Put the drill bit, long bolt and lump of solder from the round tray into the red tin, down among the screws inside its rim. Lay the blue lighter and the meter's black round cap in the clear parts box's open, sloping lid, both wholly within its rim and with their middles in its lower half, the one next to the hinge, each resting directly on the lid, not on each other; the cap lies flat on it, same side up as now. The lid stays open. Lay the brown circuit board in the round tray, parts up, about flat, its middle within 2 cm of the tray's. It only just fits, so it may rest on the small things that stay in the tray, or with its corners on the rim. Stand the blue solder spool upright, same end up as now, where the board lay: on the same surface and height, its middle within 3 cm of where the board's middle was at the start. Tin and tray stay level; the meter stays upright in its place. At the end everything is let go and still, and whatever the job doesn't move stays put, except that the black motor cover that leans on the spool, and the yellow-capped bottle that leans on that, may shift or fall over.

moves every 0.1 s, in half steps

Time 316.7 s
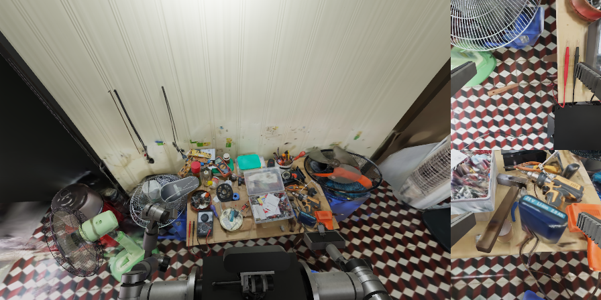C550 R613775354497563578600500505092e630756234 L412775363498596527600501504092e407758306

R467474508494500500460
R431446515487500499460 L497502497
R421430523489500498460 L497502497
R424430524489500500469 L499502496
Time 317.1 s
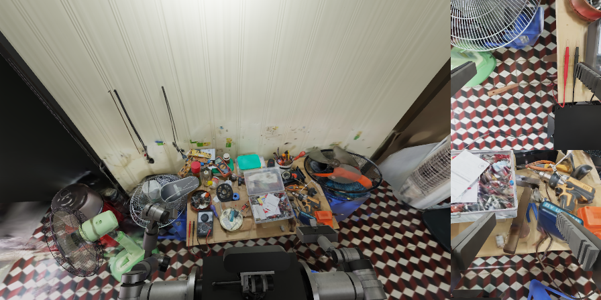C550 R600766357498571571600499504050e616768267 L413775364498596527600501504092e407758306

R422430525487500500482
R421430523487500500493
R420430521489500500500
R420432521489498500500
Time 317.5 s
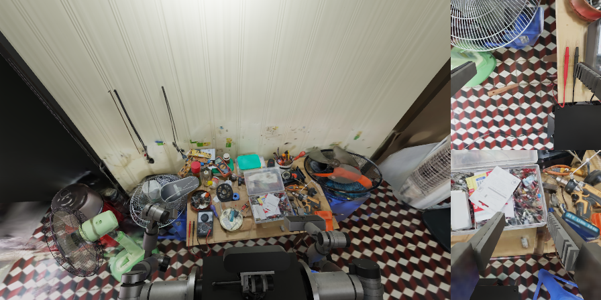C550 R583752361498578563600500504038e594760310 L413775364498596528600501504092e407758306

R422434519487498500500
R423432518487500499500
R457460512493500498500e445448536
R488488502e479488501
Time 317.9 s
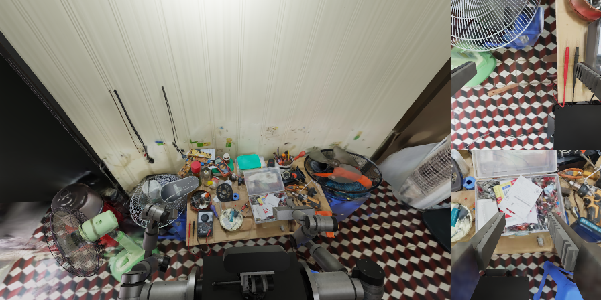C550 R570742364497582557600500505038e581746325 L412775363498596527600501504092e407758306

hold
hold
hold
R498500501e500500500
R493500509e496500500
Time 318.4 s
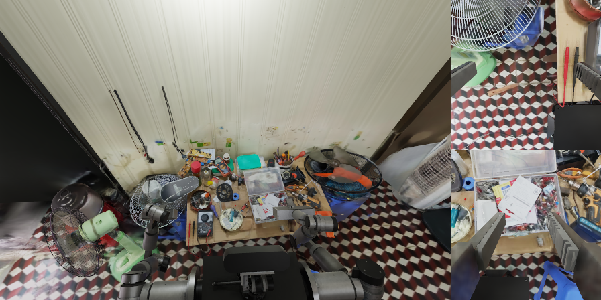C550 R570742365498582557600500504038e580746324 L412775363498596527600501504092e407758306

R488502519498502501500e492498496
R478506527496504500500e487498494
R468512535493506498500e483498494
R462516540493506498500e482498492
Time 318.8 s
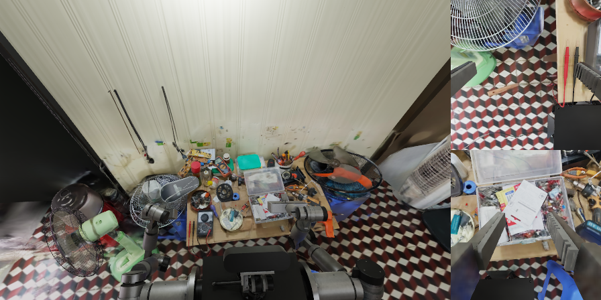C550 R565744372500584554600500500038e578746323 L412775363498596527600501504092e407758306

R453522545495506498500e481498488
R445530548495504498500e477500485
R437540547493504498500e475498486
R427548544496506500500e475498484
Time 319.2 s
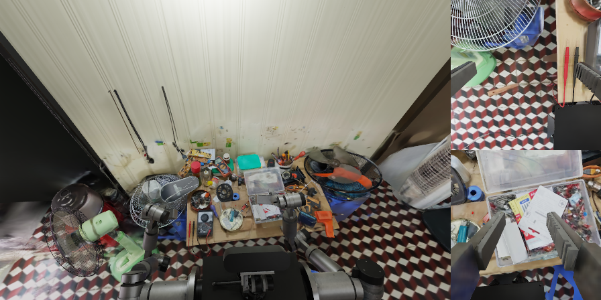C550 R552752382503586550600499495038e573745320 L412775363498596527600501504092e407758306

R424556541496504500500e474498482
R419566535495504498500e472496483
R415574525495504498500e474494482
R415580519e474496482
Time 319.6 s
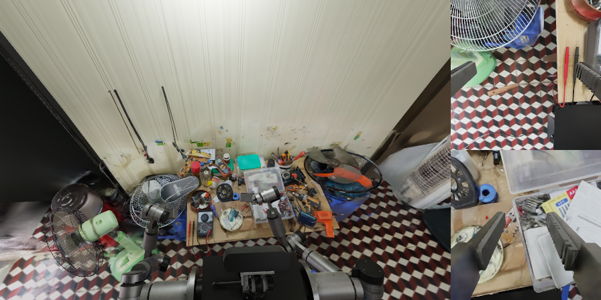C550 R534767390506588547600498491038e567744316 L412775363498596527600501504092e407758306

R416584510496502501500e476496481
R421588500e475494484
R426586491496502500500e477492483
R434582484e477492485
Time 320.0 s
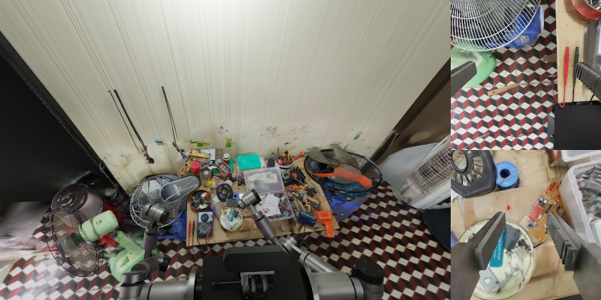C550 R517787389506590544599499489038e562743313 L412775363498596527600501504092e407758306

R444576481496500501500e482494485
R452568480e484496487
R463560480498502501500e485496489
R471548481e488496492
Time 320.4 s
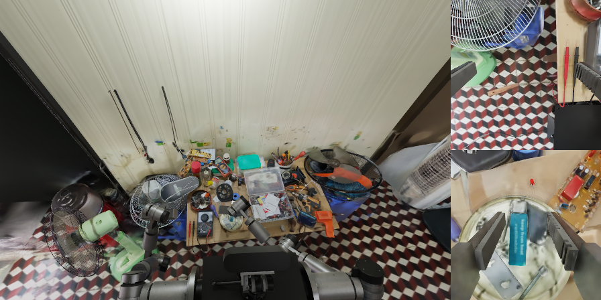C550 R508801385505590542599500488038e559742310 L412775363498596527600501504092e407758306

R479534484498500501500e492496495
R488518492e494498496
R497506497e497498499
hold
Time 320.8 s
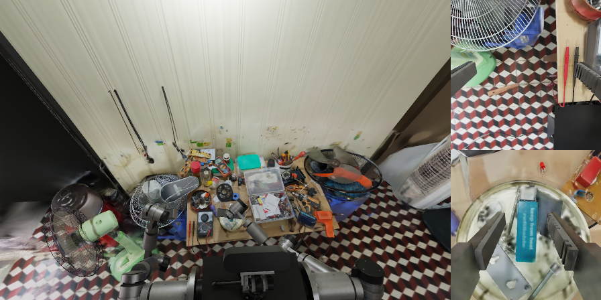C550 R505805383505591542599500488038e558742309 L412775363498596527600501504092e407758306

hold
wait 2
R505508507500502500500
R511518511500506500500
R512520510
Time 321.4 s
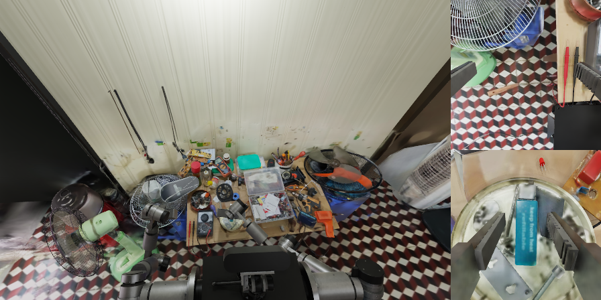C550 R506807383505591541599501486038e558742309 L412775363498596527600501504092e407758306

R505512507
R501510502
R500510500
R501508502
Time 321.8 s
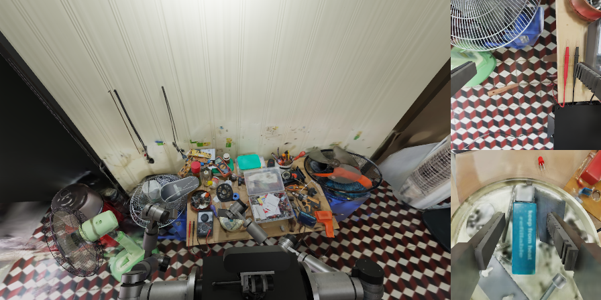C550 R506809384505591541599501486038e558742310 L412775363498596527600501504092e407758306

R501504502500500500462e508500510
R502500499500502500462e508500510
R503500501500500500474
R501500502500500500480
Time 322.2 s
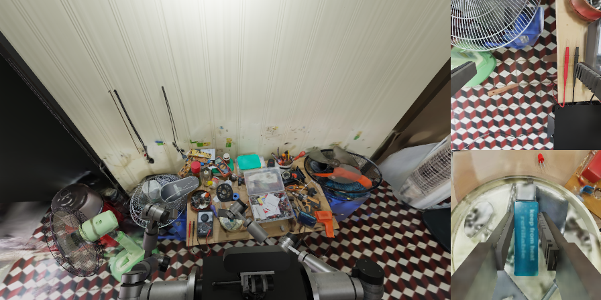C550 R506810384505591541599501485021e559742311 L412775363498596527600501504092e407758306

R500500500500500500480
R500500500500500500480
R500470500
R500440500
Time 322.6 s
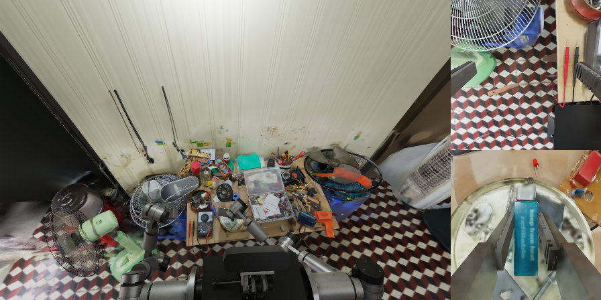C550 R507806384506591541599500485021e559742312 L412775363498596527600501504092e407758306

R518422508
R536412516
R540410517
R542412516
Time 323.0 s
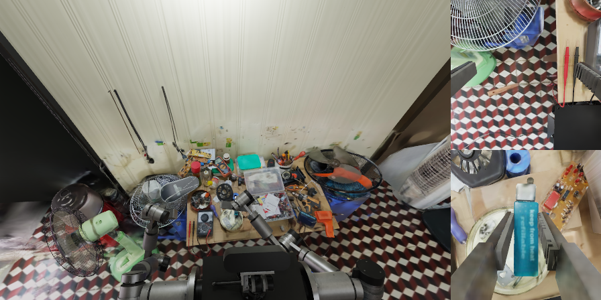C550 R514787387506591541599500486021e561740316 L412775363498596527600501504092e407758306

R541408519
R539408519
R521446511
R505488502
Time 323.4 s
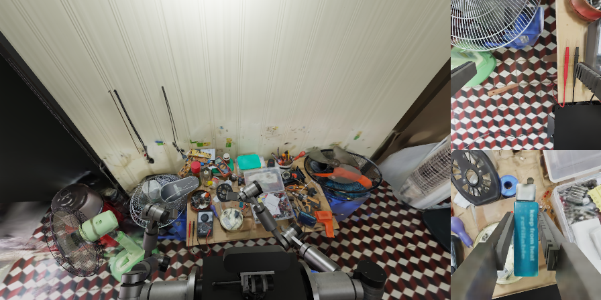C550 R520772390505591542599501485021e563737321 L412775363498596527600501504092e407758306

hold
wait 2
R505504507500498500490e505504502
R516514526501490502490e522512509
R533524548503484503490e544524514
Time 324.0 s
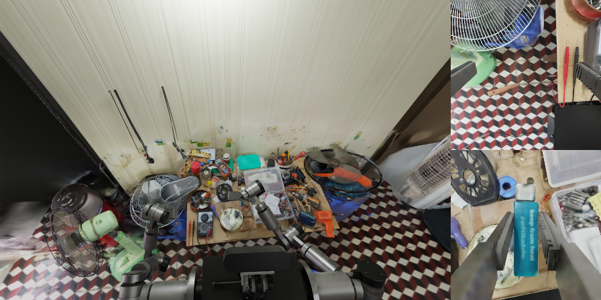C550 R522774394503591542600501491021e567739322 L412775363498596527600501504092e407758306

R552530566506480504490e562532517
R568532579508474505490e579538517
R585530584512474504490e590540513
R597524581517474500490e597540509
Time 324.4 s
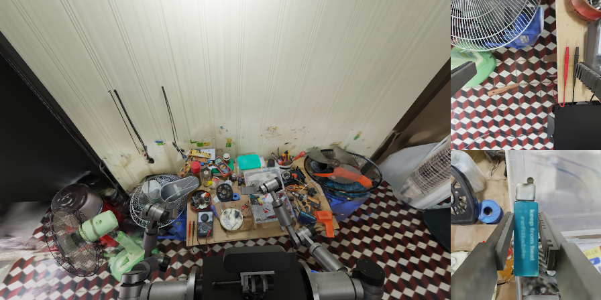C550 R538780411491587549599504512021e583746325 L412775363498596527600501504092e407758306

R606514578521476499490e599536502
R601506565520480497490e590530496
R590500552519484495490e578522492
R572496537516488496490e561516492
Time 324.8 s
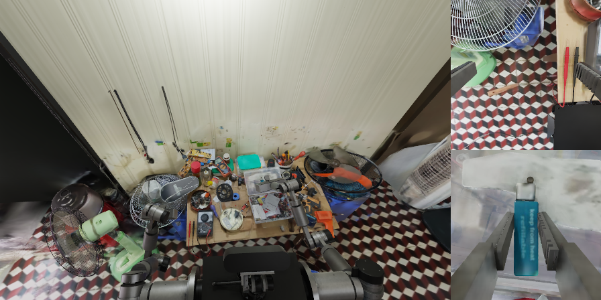C550 R557781424485579560596498527021e600752325 L412775363498596527600501504092e407758306

R544498520507492497490e537508495
R515500507e512502498
hold
hold
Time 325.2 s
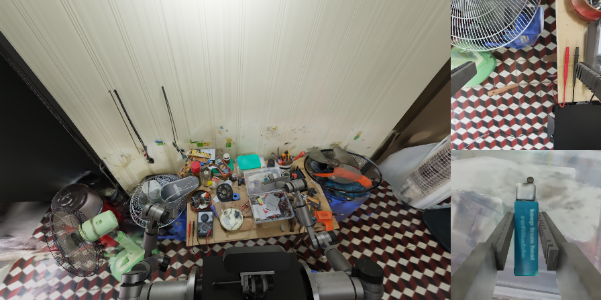C550 R562781426484578561596497528021e605753325 L412775363498596527600501504092e407758306

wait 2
R500502500
R500504500
R500506500
R501506502
R501506502
